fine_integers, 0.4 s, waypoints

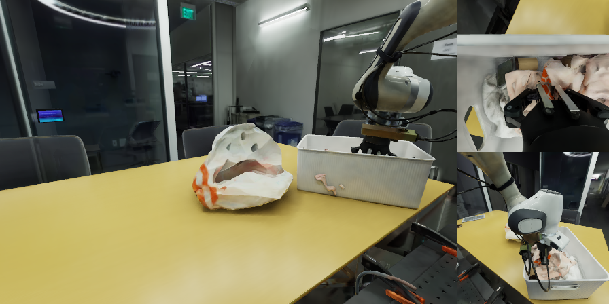R 424 -192 68, 8 7 -99, 80 59 10, 21. Camera 2 560 341, 86 -45 -25, -46 -89 -1
42421,-19219,6790,13974,27675,1488,2091

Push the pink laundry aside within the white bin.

42601,-18892,7145,13909,27646,1456,3
